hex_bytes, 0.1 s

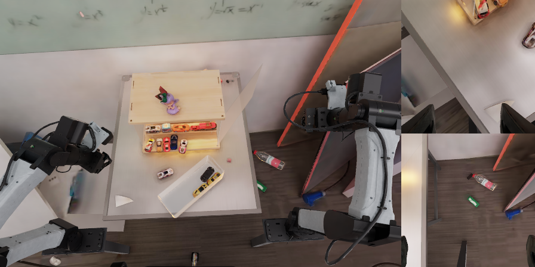R 371 635 387, -2 88 48, 100 0 4, 98. L -323 754 314, 21 92 34, 85 -1 -53, 54. Camera 956, 1 88 47, 100 -1 0

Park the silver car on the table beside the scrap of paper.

80080080080080080000082A8C28C57B47F48AA71B
